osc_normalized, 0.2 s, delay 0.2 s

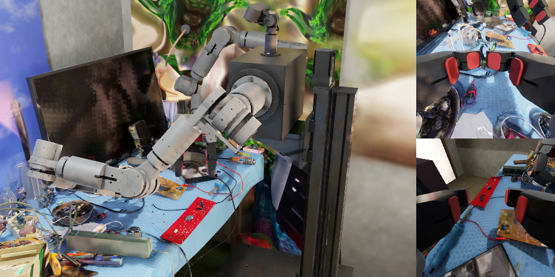R 266 19 108, -33 82 -47, 93 37 0, 106. L 472 220 72, -3 -86 -51, -100 4 0, 2. Camera -420 1593 866, 35 -87 -34, -93 -37 0

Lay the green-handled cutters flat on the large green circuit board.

[0.000, 0.000, 0.000, 0.000, 0.000, 0.000, -1.00, -0.068, 0.021, 0.005, 0.001, 0.000, -0.020, 1.00]
